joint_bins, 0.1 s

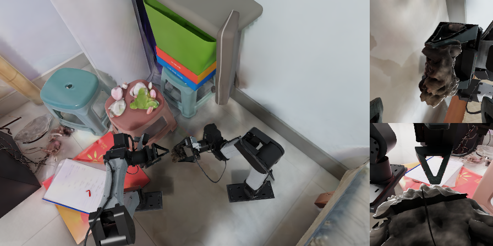R joints 36 101 26 54 -62 -22, 184 58 219, -17 97 -17, 98 18 5, 67. L joints 7 59 34 -56 60 -8, 172 133 257, 18 -85 -50, 6 -50 87, 86. Camera -105 41 1089, 45 -3 -89, -9 -100 -2

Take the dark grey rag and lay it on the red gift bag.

128 128 129 128 128 128 165 128 128 128 128 128 128 223
